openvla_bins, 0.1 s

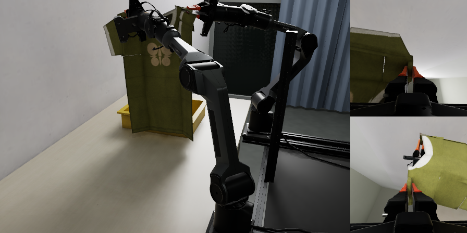R 51 -353 1029, -92 6 -40, -18 83 53, 11. L -163 -362 1088, -50 -43 75, -17 -80 -57, 12. Camera 596, 1 -92 -40

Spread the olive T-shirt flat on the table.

128 128 128 128 128 128 0 128 128 128 128 128 127 0
